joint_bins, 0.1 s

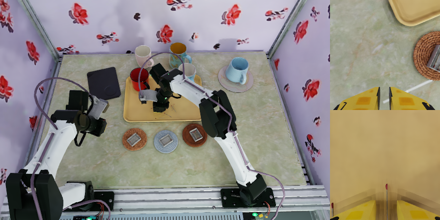R joints 36 144 122 -56 -16 -55, 408 43 17, 1 34 -94, 100 3 2, 20. L joints -3 69 48 -47 10 18, 266 261 117, 37 -19 -91, -40 -92 3, 10. Camera -158 16 955, 51 -1 -86, -2 -100 0

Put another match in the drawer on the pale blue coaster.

128 128 128 128 128 128 48 128 128 128 128 128 128 22
